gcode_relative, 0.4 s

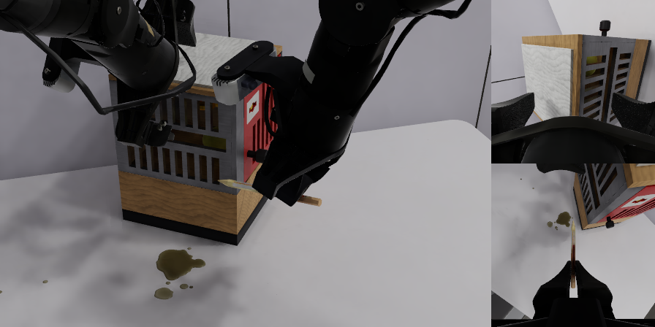R 318 -126 135, 33 13 -94, 62 -78 11, 7. L 478 -53 184, 60 -46 -65, -52 39 -76, 100. Camera -233 103 509, 82 -27 -50, -32 -95 0

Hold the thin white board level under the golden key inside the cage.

T1 G91 G1 X25.3 Y-51.8 Z10.1 A2.9 B1.3 C5.8 S0.0
T2 G91 G1 X-1.1 Y-1.2 Z-0.3 A0.3 B-0.1 C-0.3 S99.8
